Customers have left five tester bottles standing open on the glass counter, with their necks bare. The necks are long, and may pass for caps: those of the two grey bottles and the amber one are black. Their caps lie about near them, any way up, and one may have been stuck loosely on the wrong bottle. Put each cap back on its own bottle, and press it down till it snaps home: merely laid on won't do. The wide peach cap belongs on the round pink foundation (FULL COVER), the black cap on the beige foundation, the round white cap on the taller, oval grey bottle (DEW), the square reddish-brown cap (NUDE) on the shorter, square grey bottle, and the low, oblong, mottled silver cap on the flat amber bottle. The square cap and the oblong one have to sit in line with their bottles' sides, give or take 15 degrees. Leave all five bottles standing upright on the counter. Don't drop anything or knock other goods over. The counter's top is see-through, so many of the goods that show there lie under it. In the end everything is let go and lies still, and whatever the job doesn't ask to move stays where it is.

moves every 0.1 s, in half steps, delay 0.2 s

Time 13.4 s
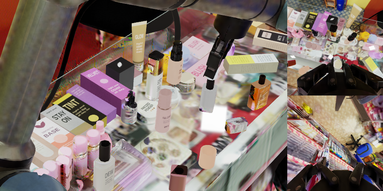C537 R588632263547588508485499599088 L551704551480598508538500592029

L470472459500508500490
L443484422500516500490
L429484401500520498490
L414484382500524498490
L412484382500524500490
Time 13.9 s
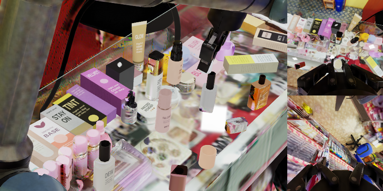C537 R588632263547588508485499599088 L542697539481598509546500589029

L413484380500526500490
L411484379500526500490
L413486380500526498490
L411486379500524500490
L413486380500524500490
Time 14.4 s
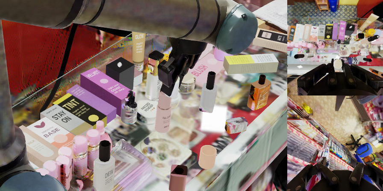C537 R588632263547588508485499599088 L521694511484598512562501578029

L411484379500524500490
L416486384502524500490
L418488388502522500490
L441492418500516500490
L459494446500512498490
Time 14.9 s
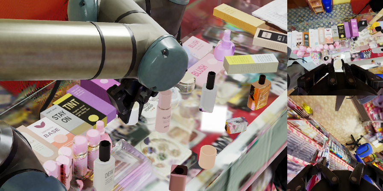C537 R588632263547588508485499599088 L501691484486598516576500565029

L484496476
L493498489
hold
hold
hold
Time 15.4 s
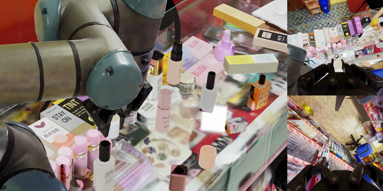C537 R588632263547588508485499599088 L496690477488598517579500561029

L491510511
L482520522
L480534524
L486542517
L493542507
L496538504
L498542500
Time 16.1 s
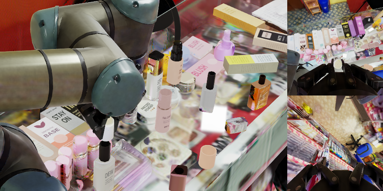C537 R588632263547588508485499599088 L493697481488598517579500561029

L498550500
L498548500
L500538500
L500526498
L500520498
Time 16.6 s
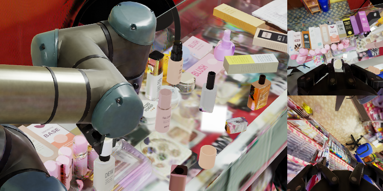C537 R588632263547588508485499599088 L493706481488598517579500561029

L498514500
L498510500
L498506500
hold
hold
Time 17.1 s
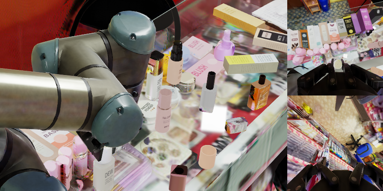C537 R588632263547588508485499599088 L493709481488598517579500561029

hold
L498502498
hold
L498504498
L498504498
L498504498
L498504498
L498504498
L498504498
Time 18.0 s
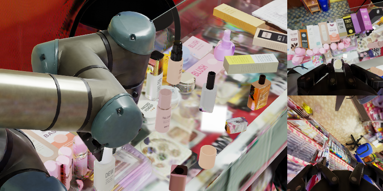C537 R588632263547588508485499599088 L494709481488598517579499561029

L498504498
L498504498
L496504498
L496504498
L496502498498500502517
L496500498498500502517
L496482498498500502517
L500464498500500500512
L506434501502502500500
L510420501502504502500
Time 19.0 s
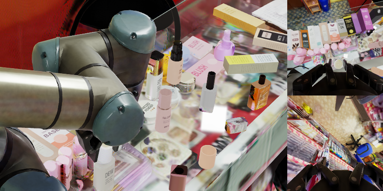C537 R588632263547588508485499599088 L493707481487598516579500561045

L532434507510518505506
L549464509513528507506
L589496512525550512506
L611508516531564515500
L631516518539576514500
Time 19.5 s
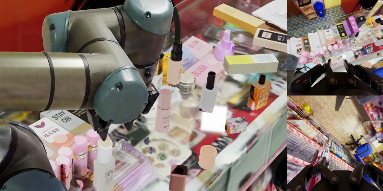C537 R588632263547588508485499599088 L501695482486595526588500547052

L629516518541574510500
L607522514534560503500
L583530512526546500500
L546560506514526499500
L526584502508514501500
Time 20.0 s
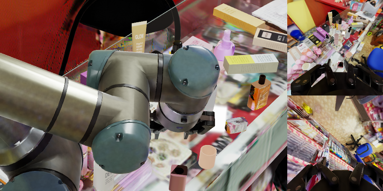C537 R588632263547588508485499599088 L528700486503583556600499496052

L506582501
L502562500
L500530500
L498512500
hold
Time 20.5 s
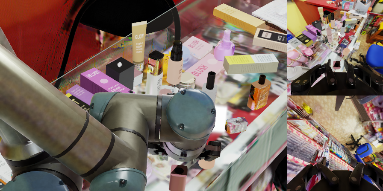C537 R588632263547588508485499599088 L531715486506581558600500490052

hold
hold
hold
L500516500
L500532500
L500558500
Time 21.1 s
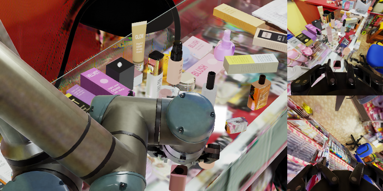C537 R588632263547588508485499599088 L531716486506581558600500490052

L500572500
L500566500
L500550500
L500522500500500500460
L500510500500500500460
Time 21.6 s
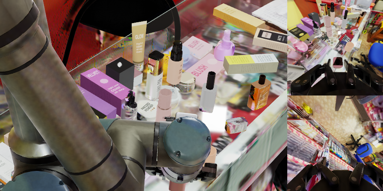C537 R588632263547588508485499599088 L531729486506581558600500490052

L500498500500500500460
L500500500500500500464
L500500500500500500466
L502500500500500500466
L500500500500500500466
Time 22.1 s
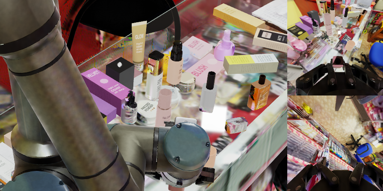C537 R588632263547588508485499599088 L531730486506581558600500490034

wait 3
L500484500
L500470500
L502464498490498501490
L500472496480494502490
L497486490456486502490
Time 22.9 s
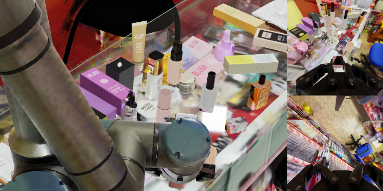C537 R588632263547588508485499599088 L531726486505582557600500490034

L495496486438480502490
L495502484420476499490
L496502482416474498490
L496500480414472492490
L496500480415472490490
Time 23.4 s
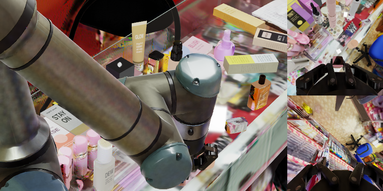C537 R588632263547588508485499599088 L530725483500599511600500506034

L496498482415474484490
L498498482415474482490
L498496482418474478490
L499496484420474477490
L499498488438478478490
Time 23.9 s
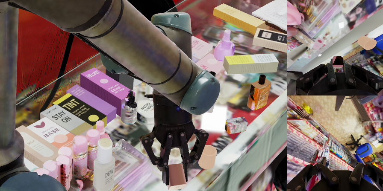C537 R588632263547588508485499599088 L529724478515584447596500528034

L501500492453484484490
L498516496477492492490
L500530500488496495490
L500538500
L500532498
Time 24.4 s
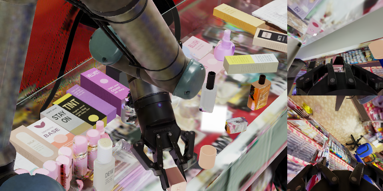C537 R588632263547588508485499599088 L529726476531559426592500538034

L500518500
L500508500
hold
hold
hold
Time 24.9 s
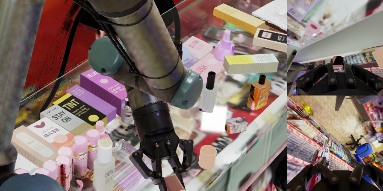C537 R588632263547588508485499599088 L529730476531559425592500539034

L500500500500500500515
L500500500500500500515
L498500500510500505515
L498500502519500508511
L498498502545500518500
L500498504562500526500
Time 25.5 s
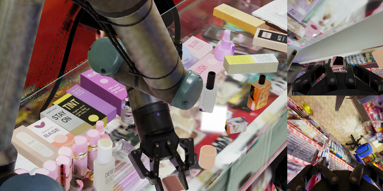C537 R588632263547588508485499599088 L529730476530563429592500539049

L500498504579500533500
L497498506581500536500
L497496506585500536500
L497496508583500534500
L499498508585500534500
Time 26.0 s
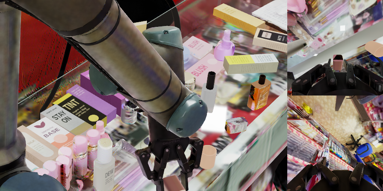C537 R588632263547588508485499599088 L529730477509597477592501539049

L497498508583500534500
L499498506585500536500
L497496506583500536500
L499496506581502534500
L497496506577502531500
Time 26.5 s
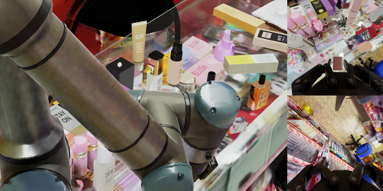C537 R588632263547588508485499599088 L528730479481588543592501539049

L498498504558502523500
L502498502539500516500
L500500502516500505500
L502500500506500503500
hold
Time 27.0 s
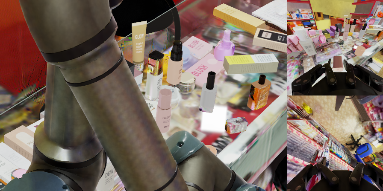C537 R588632263547588508485499599088 L528729480469559574592500539049

hold
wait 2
L500504500
L500508500
L500506500500500500460
L498502500500500500460
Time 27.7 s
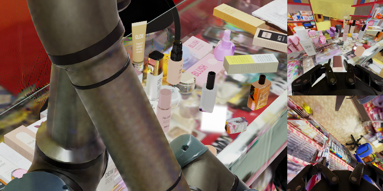C537 R588632263547588508485499599088 L528730480469559574592500538049

L500498500500500500460
L500500500500500500466
L500500500500500500466
L500500500500500500466
hold
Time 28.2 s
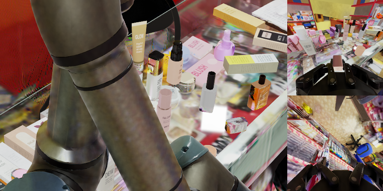C537 R588632263547588508485499599088 L528730480469559574592500538034

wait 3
L500482500
L500466500
L507456513492504495490
L512460527485506493490
L521460560465516487490
L529462583451522484490
